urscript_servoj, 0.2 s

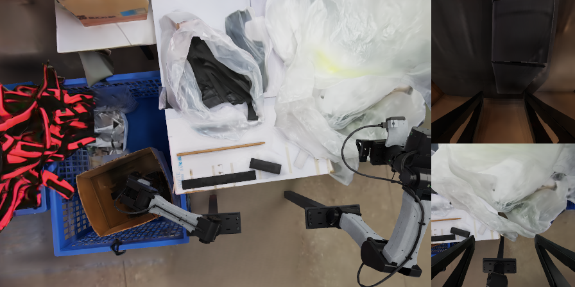R joints -12 78 98 -85 -7 -11, 274 -268 1062, 43 3 -90, 1 -100 -3, 98. L joints 65 197 108 -6 3 -42, 142 507 322, 1 -11 -99, 96 29 -2, 65. Camera 258 215 2019, 4 -1 -100, -6 -100 1
servoj([-0.2134, 1.3605, 1.7018, -1.4851, -0.1224, -0.1866]) # right
rq_move(0) # right
servoj([1.1310, 3.4444, 1.8805, -0.1031, 0.0566, -0.7400]) # left
rq_move(87) # left

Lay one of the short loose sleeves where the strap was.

servoj([1.1359, 3.2512, 1.6728, -0.0459, 0.0344, -0.7366]) # left
